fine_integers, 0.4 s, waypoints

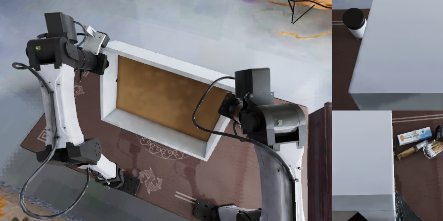R 331 -126 351, 56 -1 -83, -12 -99 -7, 16. L 367 351 354, 60 -3 -80, -7 -100 -1, 14. Camera 41 12 828, 40 13 -91, 30 -95 0
33131,-12608,35088,-29712,2169,-9077,1602,36737,35087,35423,29661,-1105,9994,1419

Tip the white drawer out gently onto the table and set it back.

33186,-11273,32108,-30566,1111,-7617,0,36219,36377,32482,30138,-907,8099,0
